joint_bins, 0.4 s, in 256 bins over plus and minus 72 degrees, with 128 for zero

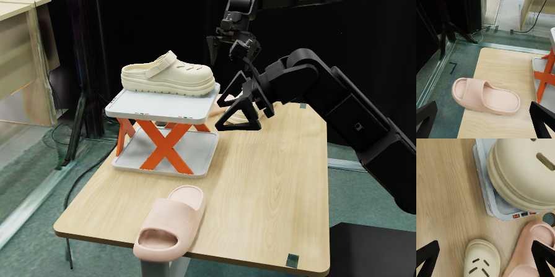R joints -67 38 71 -68 -65 51 55, 526 -168 227, 12 45 -89, 98 -19 3, 99. L joints 14 -6 5 118 1 6 -75, 462 276 286, 83 14 -53, 17 -99 0, 99. Camera 321 1030 653, 19 -85 -48, -98 -22 0

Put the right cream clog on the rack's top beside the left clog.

124 119 128 144 255 183 5 255 128 128 128 128 128 128 128 252
